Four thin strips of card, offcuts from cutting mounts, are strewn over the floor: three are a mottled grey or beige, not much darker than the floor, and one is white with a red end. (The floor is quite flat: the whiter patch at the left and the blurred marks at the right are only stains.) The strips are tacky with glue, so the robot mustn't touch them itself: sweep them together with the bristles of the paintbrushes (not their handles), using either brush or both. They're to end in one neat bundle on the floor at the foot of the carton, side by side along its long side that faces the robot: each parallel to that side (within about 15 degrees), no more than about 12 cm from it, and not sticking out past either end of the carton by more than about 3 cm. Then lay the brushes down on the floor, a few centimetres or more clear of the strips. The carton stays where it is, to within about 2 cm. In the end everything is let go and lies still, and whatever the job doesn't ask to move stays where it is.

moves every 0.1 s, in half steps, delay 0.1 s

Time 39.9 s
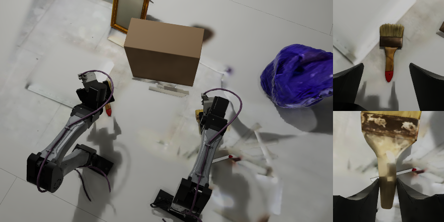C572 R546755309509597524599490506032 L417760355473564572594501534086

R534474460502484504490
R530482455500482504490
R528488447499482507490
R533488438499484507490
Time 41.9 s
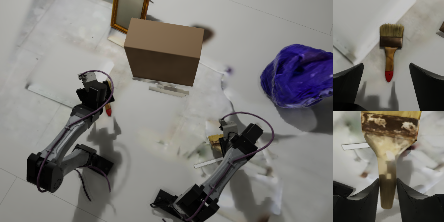C572 R565758283501599514598496520032 L417760355473564572594501534086

R485496501506498508490
R486496502506498508490
R485496501506498508490
R485496501506498508490
R485496501506498508490
R485496501506498508490
R487496500505498506490
R487496502505498506490
R492494502
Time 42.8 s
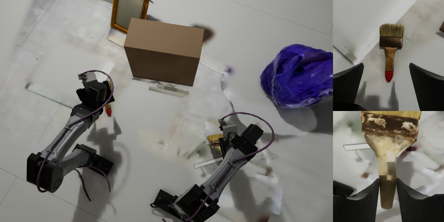C572 R564759283499599515598498521032 L417760355473564572594501534086

R494496501
R496496500
R496496500
R496496500
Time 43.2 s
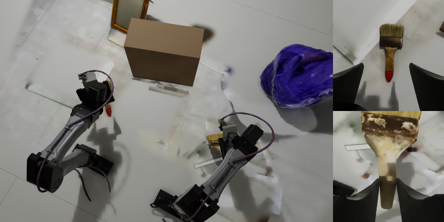C572 R564759283498599515598498521032 L417760355473564572594501534086

R496496500
R496496500
R496496500
hold
hold
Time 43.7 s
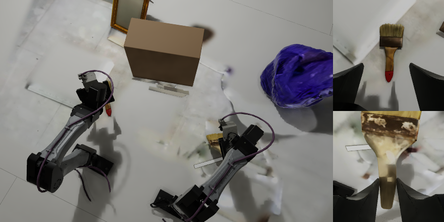C572 R564758283498599517598498522032 L417760355473564572594501534086

hold
hold
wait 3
R509480467501496497490
R519458433505494496490
